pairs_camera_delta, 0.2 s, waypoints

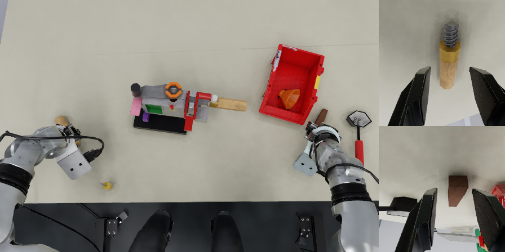R 318 12 825, 24 -20 95, -88 -47 12, 36. L -286 33 789, -14 3 99, -84 52 -14, 40. Camera 823, 0 -26 -97

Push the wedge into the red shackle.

R: position x=+1 y=-3 z=+8 rotation rx=+0.2 ry=+0.0 rz=-0.1 grip=-1 | L: position x=+0 y=+0 z=+0 rotation rx=+0.0 ry=+0.0 rz=+0.1 grip=+1
